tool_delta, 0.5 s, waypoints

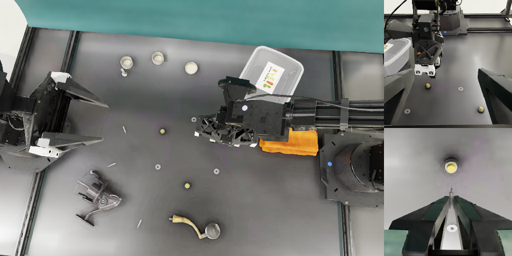R 79 662 150, -2 100 1, 98 2 -19, 3. L -182 437 134, 99 11 -10, -10 -1 -99, 61. Camera 722, -1 96 26, 100 1 0

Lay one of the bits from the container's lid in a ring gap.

R474503532497500498497 L500500500500500500500
